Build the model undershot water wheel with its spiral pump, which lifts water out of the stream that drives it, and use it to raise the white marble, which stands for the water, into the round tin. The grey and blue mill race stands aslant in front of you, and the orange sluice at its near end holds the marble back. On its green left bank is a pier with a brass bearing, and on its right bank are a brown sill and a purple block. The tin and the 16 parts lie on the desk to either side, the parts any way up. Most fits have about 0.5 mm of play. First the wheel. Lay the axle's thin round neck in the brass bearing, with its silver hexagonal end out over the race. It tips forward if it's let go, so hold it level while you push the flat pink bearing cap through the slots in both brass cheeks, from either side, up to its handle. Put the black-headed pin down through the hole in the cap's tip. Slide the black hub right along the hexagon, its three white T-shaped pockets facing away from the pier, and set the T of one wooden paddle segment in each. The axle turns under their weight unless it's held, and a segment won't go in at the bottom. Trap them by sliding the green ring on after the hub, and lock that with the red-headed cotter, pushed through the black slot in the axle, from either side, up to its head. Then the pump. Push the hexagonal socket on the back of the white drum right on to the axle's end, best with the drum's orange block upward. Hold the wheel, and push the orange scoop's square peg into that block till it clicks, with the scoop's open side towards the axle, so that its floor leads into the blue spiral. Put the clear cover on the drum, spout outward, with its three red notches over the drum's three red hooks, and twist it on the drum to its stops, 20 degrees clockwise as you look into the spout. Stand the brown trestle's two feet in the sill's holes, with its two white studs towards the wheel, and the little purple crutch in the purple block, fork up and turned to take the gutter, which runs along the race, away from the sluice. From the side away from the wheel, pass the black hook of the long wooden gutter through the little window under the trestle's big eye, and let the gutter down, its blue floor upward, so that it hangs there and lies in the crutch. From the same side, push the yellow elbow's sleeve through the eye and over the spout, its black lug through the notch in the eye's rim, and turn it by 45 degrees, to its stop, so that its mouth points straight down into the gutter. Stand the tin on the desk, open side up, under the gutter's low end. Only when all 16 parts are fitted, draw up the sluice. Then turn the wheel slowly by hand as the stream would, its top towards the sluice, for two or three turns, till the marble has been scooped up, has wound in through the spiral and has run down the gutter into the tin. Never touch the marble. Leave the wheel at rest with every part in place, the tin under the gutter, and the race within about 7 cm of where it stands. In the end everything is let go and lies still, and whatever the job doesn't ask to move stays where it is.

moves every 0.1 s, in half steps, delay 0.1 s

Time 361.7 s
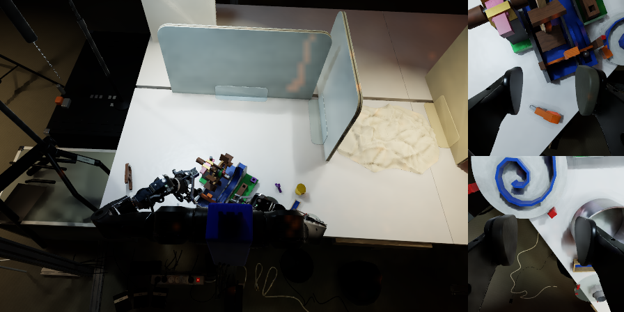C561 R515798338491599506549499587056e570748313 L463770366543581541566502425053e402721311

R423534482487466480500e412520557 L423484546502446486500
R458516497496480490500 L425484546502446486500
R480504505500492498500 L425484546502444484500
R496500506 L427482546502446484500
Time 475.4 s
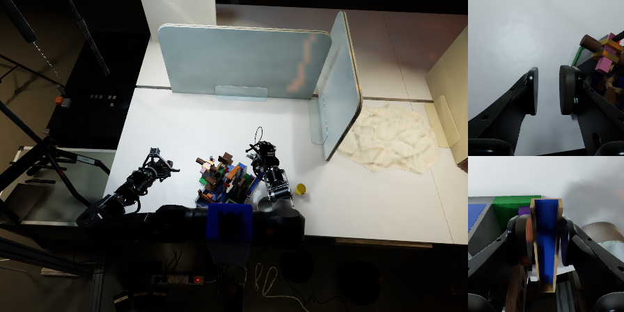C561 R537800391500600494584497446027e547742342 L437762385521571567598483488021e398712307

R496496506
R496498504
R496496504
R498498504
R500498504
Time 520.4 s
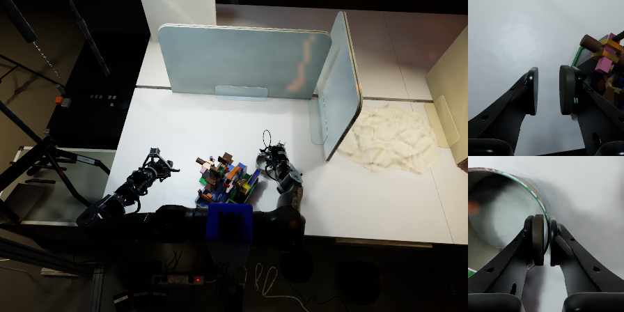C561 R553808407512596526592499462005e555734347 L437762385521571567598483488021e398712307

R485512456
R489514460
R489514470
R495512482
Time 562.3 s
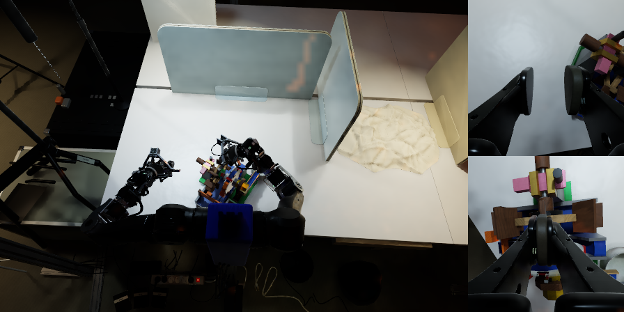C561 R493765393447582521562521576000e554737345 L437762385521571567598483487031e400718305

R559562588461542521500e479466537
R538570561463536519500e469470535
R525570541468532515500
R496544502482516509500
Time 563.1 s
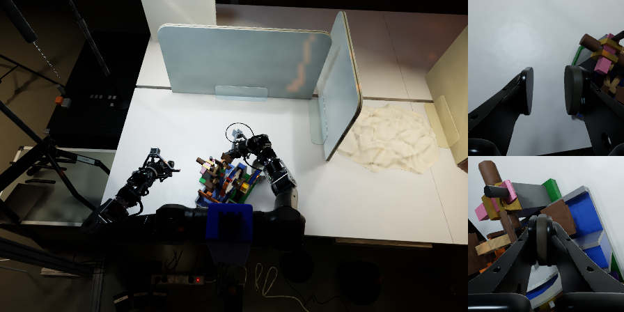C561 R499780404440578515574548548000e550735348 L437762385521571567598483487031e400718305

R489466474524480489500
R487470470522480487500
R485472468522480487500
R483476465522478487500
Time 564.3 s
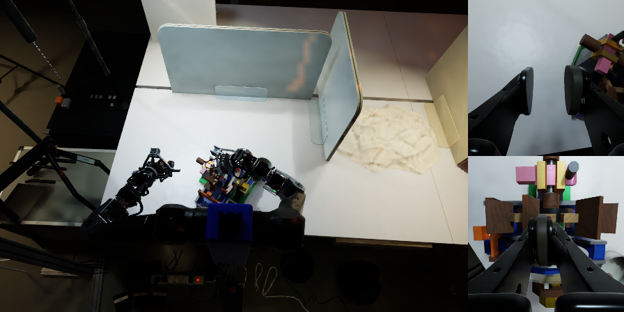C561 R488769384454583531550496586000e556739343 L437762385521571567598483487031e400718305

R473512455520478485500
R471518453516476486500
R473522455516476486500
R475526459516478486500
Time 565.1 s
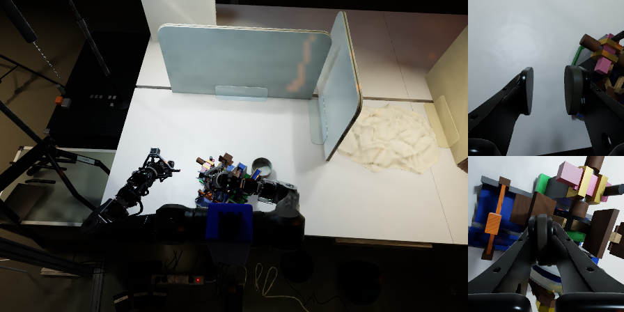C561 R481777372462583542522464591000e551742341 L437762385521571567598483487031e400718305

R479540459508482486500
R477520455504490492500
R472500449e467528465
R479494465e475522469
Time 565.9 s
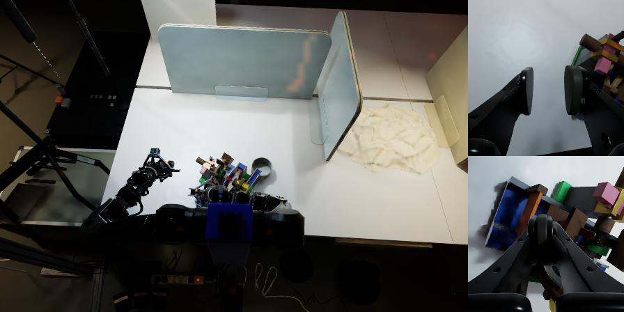C561 R475781362465583543510458590000e544749333 L437762385521571567598483487031e400718305

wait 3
R508478514492508506500
R517456527484518514500
R532430553477530525500
R542416573473538529500
R555424594473542529500
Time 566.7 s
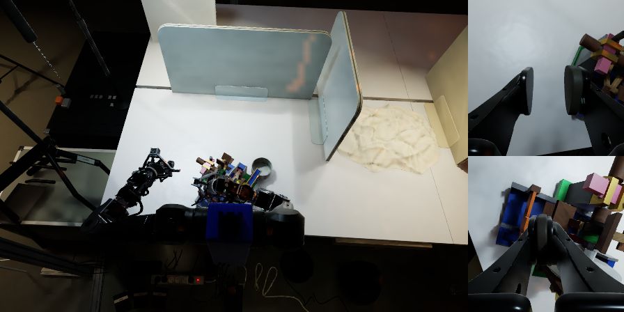C561 R479771368459585533530479593000e547746336 L437762385521571567598483487031e400718305

R559438600471542529500e550450552
R567466608467544527500e554446548
R576482620469544523500
R576508616467544521500
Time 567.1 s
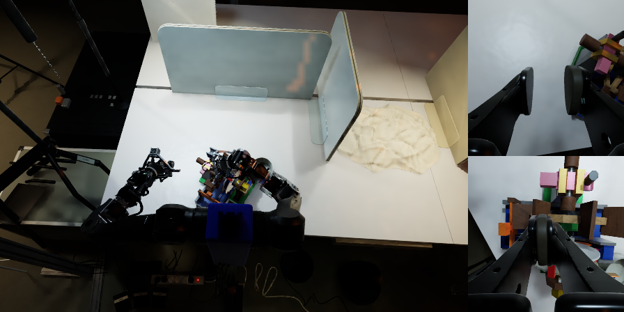C561 R487764382450583524552506585000e553740342 L437762385521571567598483487031e400718305

R569526606463542521500
R563550594459542521500
R559564588459542521500e479466537
R536572561463536519500e467470535
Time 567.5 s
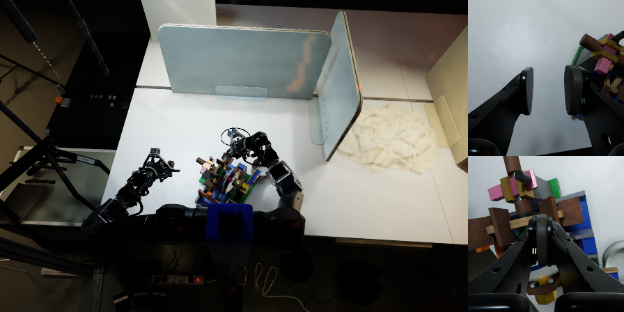C561 R500771401443581517569536563000e554736347 L437762385521571567598483487031e400718305

R523574541466532515500
R494548500482516507500
R473516473
R467482469512490498500
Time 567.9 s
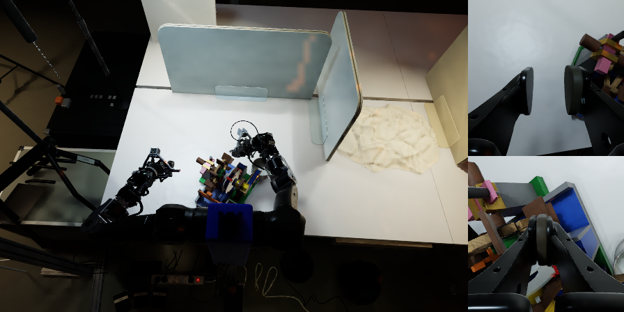C561 R501781406439578514575550543000e549734350 L437762385521571567598483487031e400718305

R483476471518484491500
R491470472522480489500
R487468472522480489500
R483472469522480487500
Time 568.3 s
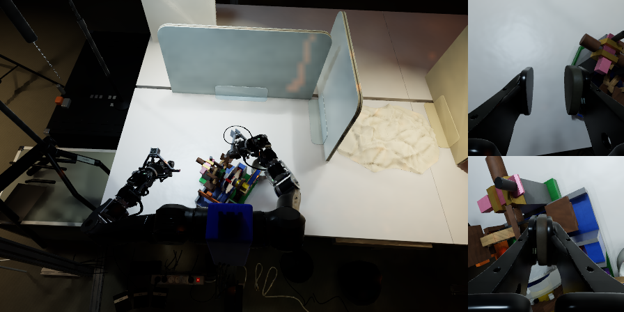C561 R498775401442580518571539558000e553737346 L437762385521571567598483487031e400718305

R481474467522480487500
R479478463522478487500
R479482461522478487500
R477486459520478487500
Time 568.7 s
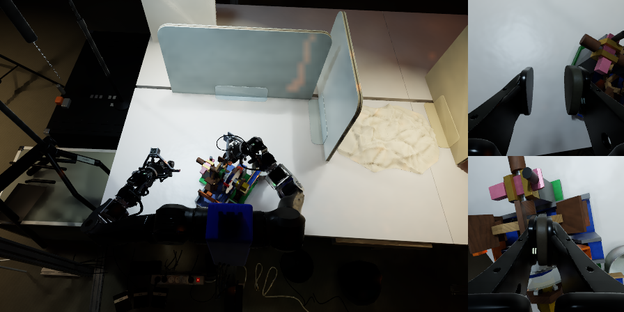C561 R494770395447581523565522572000e555738344 L437762385521571567598483487031e400718305

R477490457520478487500
R475494455520478485500
R475500453520478485500e506498500
R473504453518478485500e504498502
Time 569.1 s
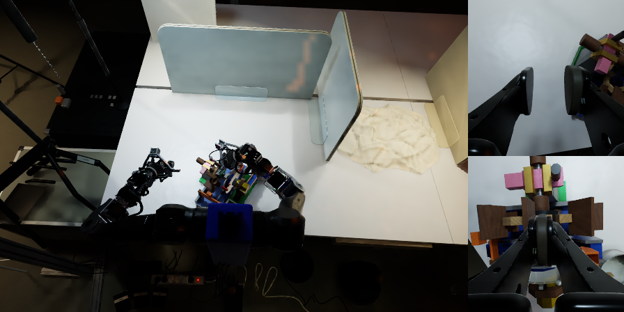C561 R490768389451582528557507582000e556739343 L437762385521571567598483487031e400718305

R475506457520478485500
R475510459519478483500
R473514455517476483500
R470522451516476486500
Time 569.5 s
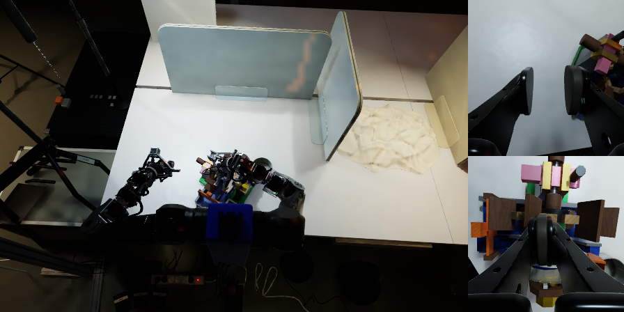C561 R486770381457583535544486589000e556739343 L437762385521571567598483487031e400718305

R471526453514476486500
R473532455513478484500
R473534457513478484500
R475538457513476484500
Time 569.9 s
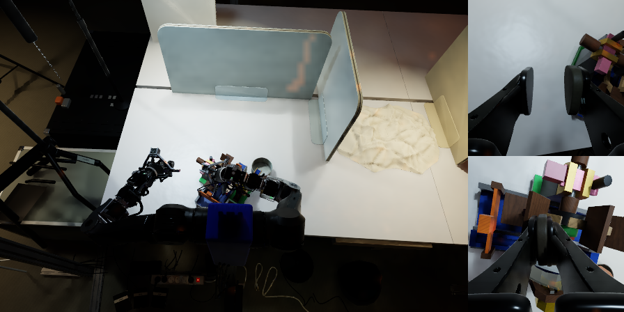C561 R482775375461583540530470591000e553741341 L437762385521571567598483487031e400718305

R477540461513476484500e475528473
R479540461512478484500e473534465
R477540457508484486500
R473520453504490492500
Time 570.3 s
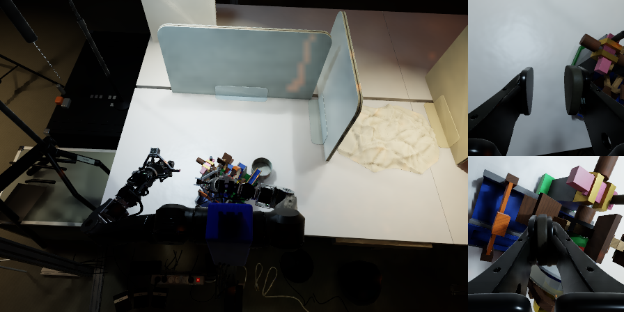C561 R479781369464582544513457590000e548745337 L437762385521571567598483487031e400718305

R468502445498494496500
R477496463e475524469
R483496481e485518472
R496502492
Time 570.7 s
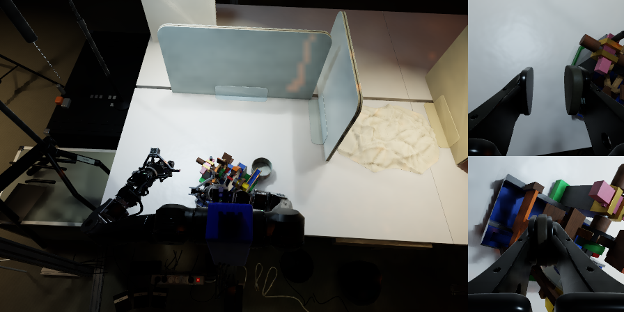C561 R475781363465583543510458590000e545748334 L437762385521571567598483487031e400718305

R498502496
hold
hold
hold
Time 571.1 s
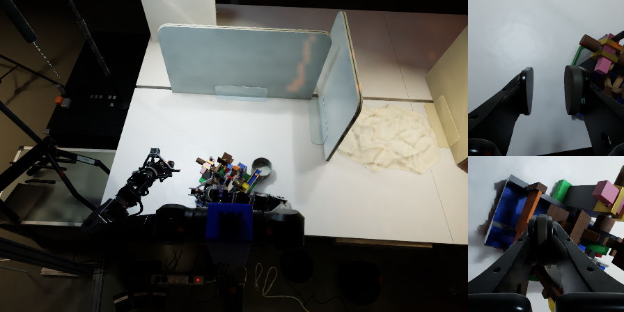C561 R475781362465584542510458590000e544749333 L437762385521571567598483487031e400718305

hold
hold
hold
hold
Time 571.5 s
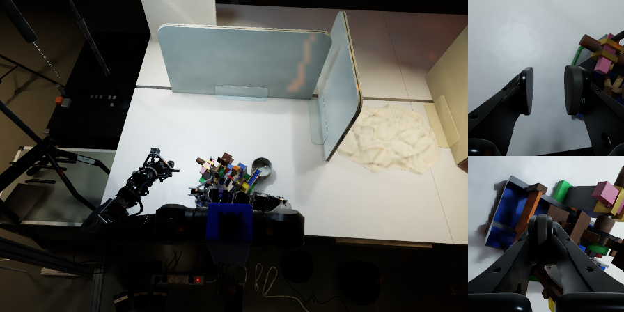C561 R475781362465584542510458590000e544749333 L437762385521571567598483487031e400718305

hold
hold
hold
R508476516492510508500
R519452529485520516500
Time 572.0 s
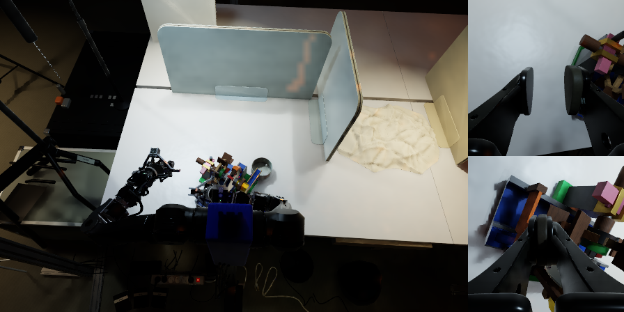C561 R475781362464584540512461591000e545748333 L437762385521571567598483487031e400718305

R534428555477530525500
R546416575473538529500
R559424596471544529500
R563438604469544529500e552448552
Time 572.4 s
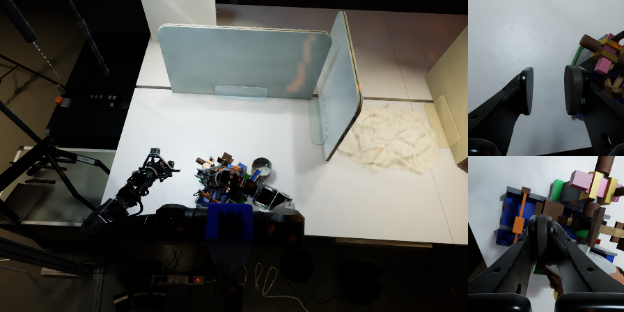C561 R480767372455584530537487592000e549745337 L437762385521571567598483487031e400718305

R573470612467544525500e556446548
R582486622469544521500
R580514616465546521500
R573532608461544523500
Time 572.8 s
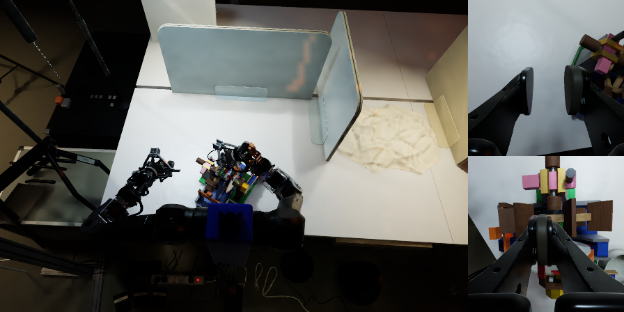C561 R491764389448582523558515580000e554738344 L437762385521571567598483487031e400718305

R565558592459542521500e493470532
R559572584457542519500e473464541
R538578557461536517500
R519580537463534517500
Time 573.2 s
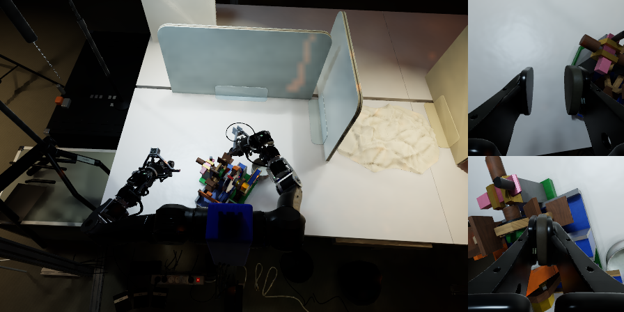C561 R503778406441579514573546550000e552734349 L437762385521571567598483487031e400718305

R494548502480520509500
R475516475494506502500
R471482469512490498500
R485472470518482491500
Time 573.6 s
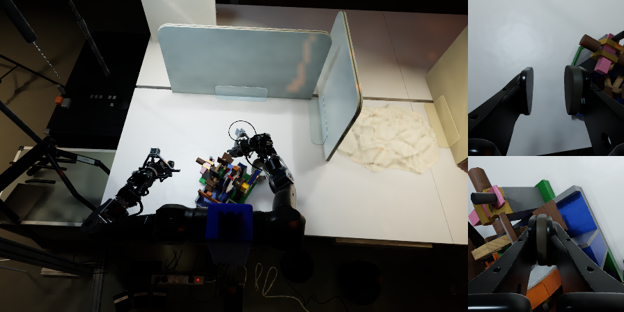C561 R499782405438578514574551543000e548734349 L437762385521571567598483487031e400718305

R495466474522480489500
R491464474524480489500
R487468468524480487500
R485472466522478487500e530500491
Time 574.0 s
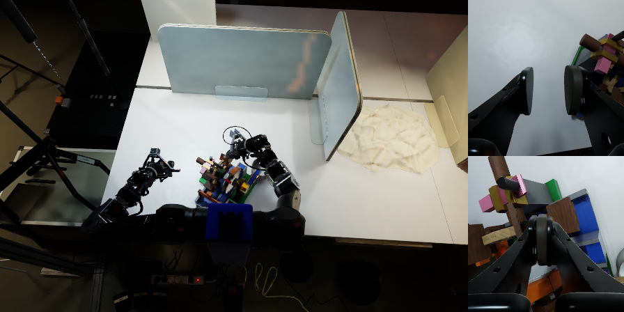C561 R498775401443580519571537559000e553737346 L437762385521571567598483487031e400718305

R483476463522478487500e526498493
R483478463522478485500
R479480461524478485500
R477484457522478485500
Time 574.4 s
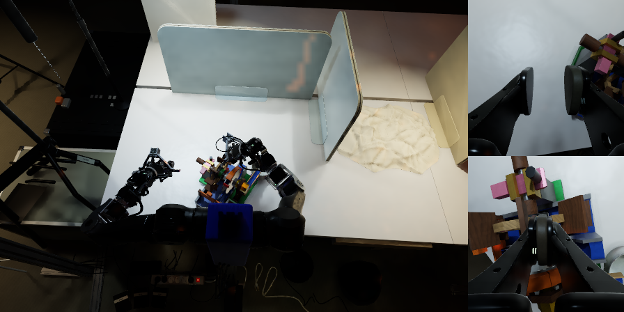C561 R494770394447581524565520574000e556737344 L437762385521571567598483487031e400718305

R477492453520476485500
R477496453520476485500
R477502453520478485500
R475506453519478483500
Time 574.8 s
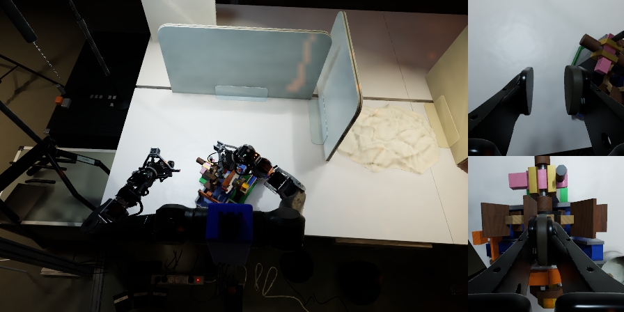C561 R490768388451582529556504583000e557738343 L437762385521571567598483487031e400718305

R474512451517476483500
R472516451515476484500
R472522451515476484500
R473526453517476483500
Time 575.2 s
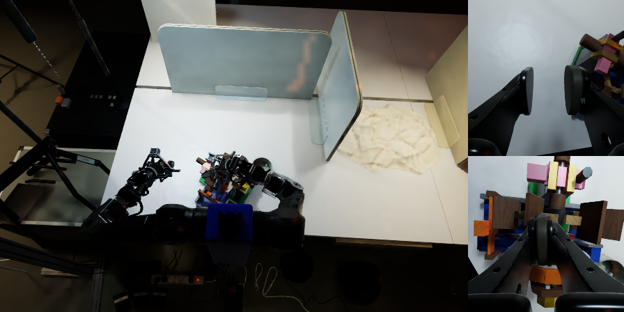C561 R485771380457583535541483590000e555739342 L437762385521571567598483487031e400718305

R473530453515476484500
R475532455515476484500
R479536459515478484500
R481540461513478482500
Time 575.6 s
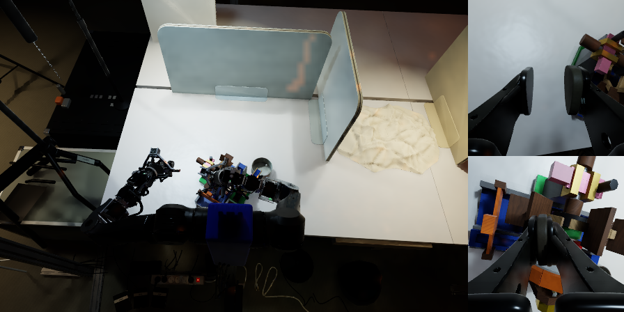C561 R481776374462583541526467591000e552742341 L437762385521571567598483487031e400718305

R479542461512478484500e473532467
R479540463512478484500e471536459
R476524449502490490500
R472502445
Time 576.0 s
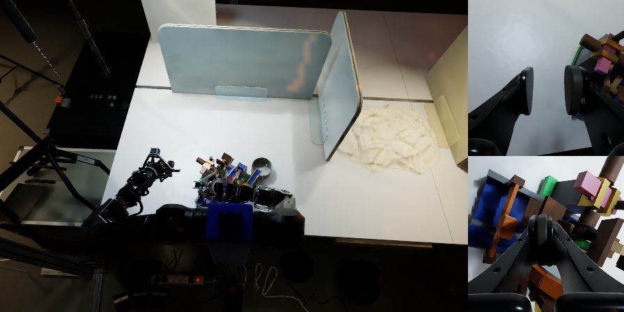C561 R478782367465583544511457590000e547746336 L437762385521571567598483487031e400718305

R477494463
R485496480e489512482
R500502496e498510486
R500502496
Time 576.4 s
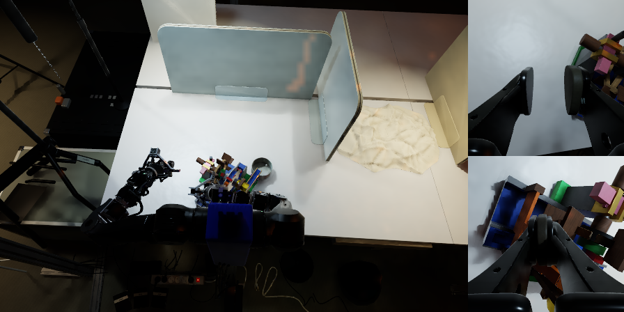C561 R475781362465583543510458590000e544748334 L437762385521571567598483487031e400718305

hold
hold
hold
R510480502494508508540
R520460505486516514540
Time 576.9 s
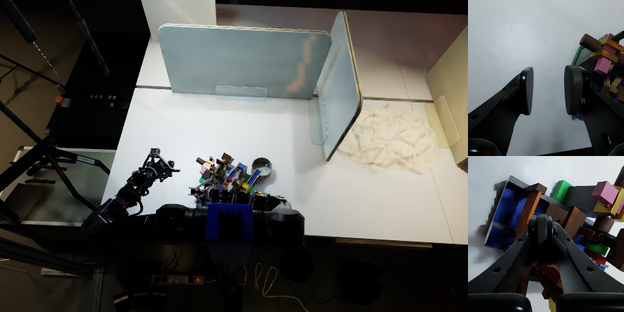C561 R475780362464584541512460591009e545749333 L437762385521571567598483487031e400718305

R538438513479530525532
R551426518475538529512
R559422524475542531500
R563428524475540531500e561474516
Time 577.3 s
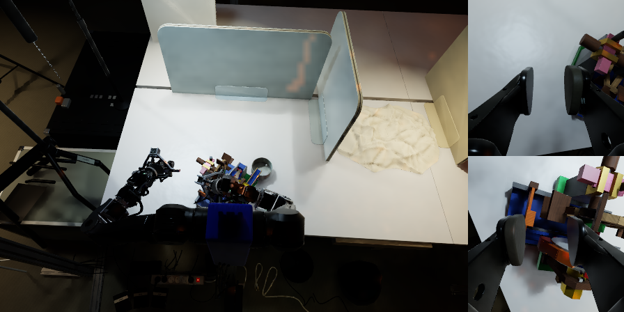C561 R482767363457583534538482591041e551747333 L437762385521571567598483487031e400718305

R573444526477542531500e580470510
R585454533483546529500
R599472533485550528500
R607488527487550528500e602480441
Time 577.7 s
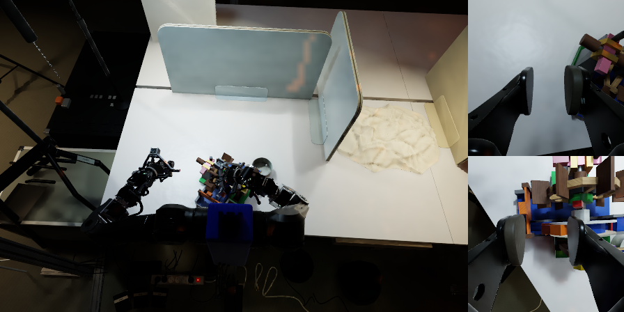C561 R495757368448577536564508577041e565744330 L437762385521571567598483487031e400718305

R621506516487550524500e608474421
R632510514491550520500
R634510506494546516500
R634512498496544512500
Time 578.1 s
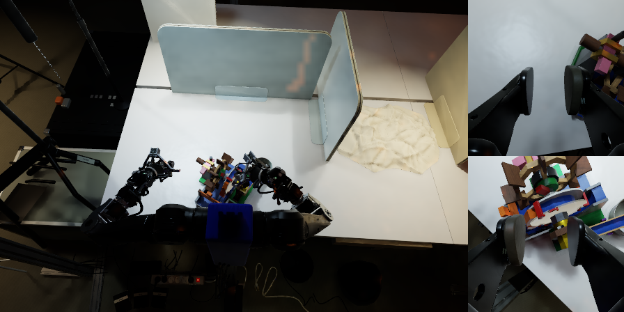C561 R517756372447570548581526552041e581739315 L437762385521571567598483487031e400718305

R632512492500542510500
R630514488502540508500
R629520478502538504500
R629522474502536502500e543428405
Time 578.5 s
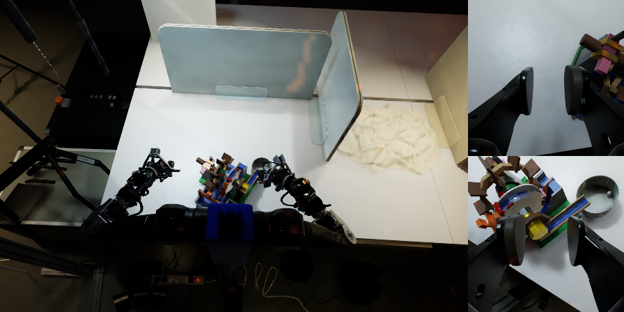C561 R537755372454563563589532533041e591733298 L437762385521571567598483487031e400718305

R629526470502534500500e531430409
R627528466504532496500
R605526469502528498500
R583524471500522498500
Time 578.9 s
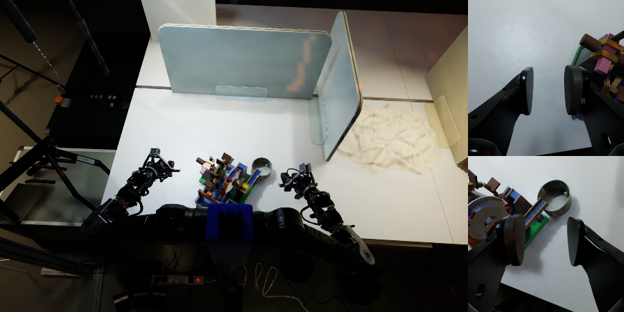C561 R560757369468557576593533514041e596723282 L437762385521571567598483487031e400718305

R545514483500512500500
R520510489e492506484
R504504496e494508494
R504502500
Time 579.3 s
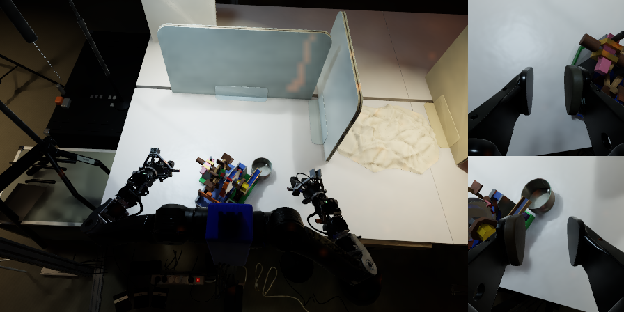C561 R567759366474557578594533508041e595721276 L437762385521571567598483487031e400718305

R504502502
R504500502
hold
hold
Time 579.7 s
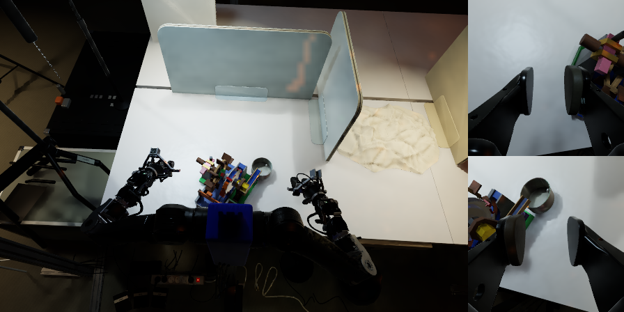C561 R568760366474557578594533507041e594721276 L437762385521571567598483487031e400718305

hold
hold
hold
hold
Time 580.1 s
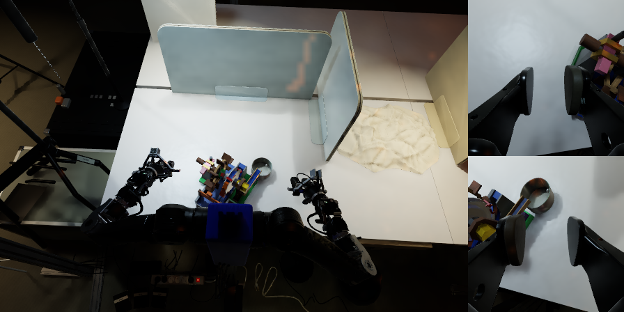C561 R568760366474557578594533507041e594721276 L437762385521571567598483487031e400718305

hold
hold
hold
hold
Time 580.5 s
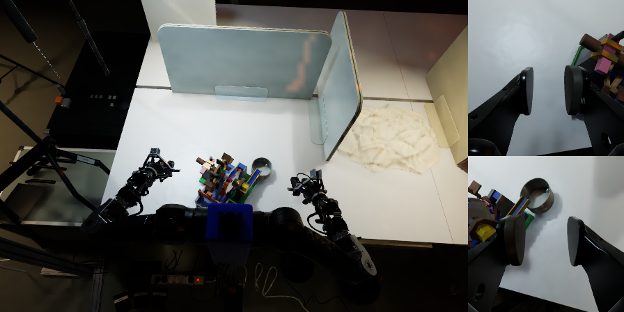C561 R568760366474557578594533507041e594721276 L437762385521571567598483487031e400718305

hold
hold
hold
hold
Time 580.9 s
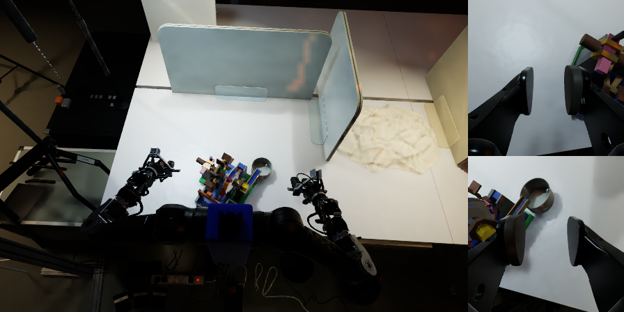C561 R568760366474557578594533507041e594721276 L437762385521571567598483487031e400718305

done
